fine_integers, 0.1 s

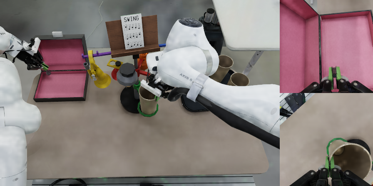R 435 -79 264, -14 22 -96, 63 77 8, 5. L 725 496 118, 1 -50 -87, -100 -1 0, 9. Camera -1 -8 982, 54 0 -84, -2 -100 -1
43528,-7911,26436,-9699,-27569,-2401,455,72479,49641,11802,19323,-19247,5228,894

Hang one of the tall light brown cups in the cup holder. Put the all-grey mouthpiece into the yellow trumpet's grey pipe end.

43569,-7806,23422,-9703,-27592,-2446,0,72502,49664,11808,19334,-19238,5224,41
